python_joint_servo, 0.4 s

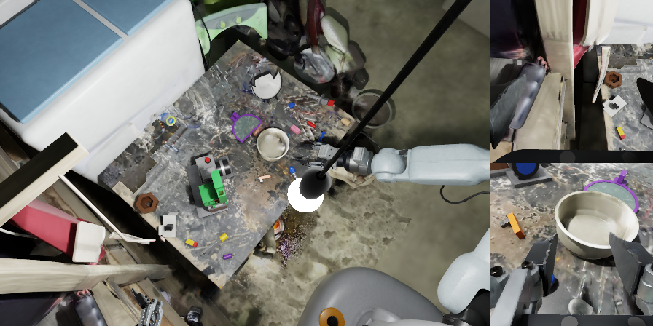R joints -67 -28 2 115 96 16 5, 531 -404 99, 87 18 -46, 27 -95 14, 44. L joints 79 52 -68 -90 -151 34 -26, 659 217 439, 82 -11 -56, -15 -99 -1, 92. Camera 483 17 1099, 17 -28 -94, -85 -53 0
right.servo_j([-1.167, -0.493, 0.028, 2.013, 1.672, 0.286, 0.082])
right.gripper.move(0.044)
left.servo_j([1.383, 0.914, -1.184, -1.563, -2.640, 0.601, -0.447])
left.gripper.move(0.092)

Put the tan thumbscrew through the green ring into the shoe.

right.servo_j([-1.079, -0.518, -0.166, 2.028, 1.689, 0.382, 0.098])
right.gripper.move(0.045)
